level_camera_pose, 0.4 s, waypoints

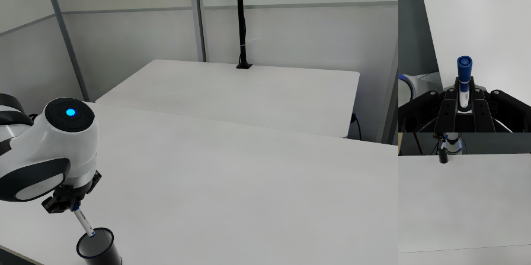R -357 519 551, -39 85 34, 65 -1 76, 15. Camera 735, -7 55 83, 99 13 0
R411630388461585534565499576015

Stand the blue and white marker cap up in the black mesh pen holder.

R412647387462586534567500575000
